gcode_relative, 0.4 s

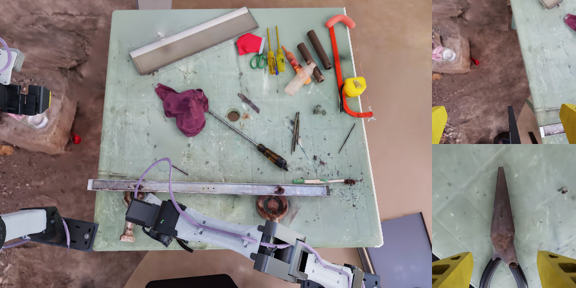R 71 83 34, 6 11 -99, 89 -46 0, 51. L 275 442 315, 49 0 -87, 0 -100 0, 94. Camera -15 -58 1051, 32 6 -95, 17 -98 0

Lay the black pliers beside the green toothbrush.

T1 G91 G1 X0.1 Y-1.8 Z-18.9 A-1.0 B-0.1 C0.1 S50.5
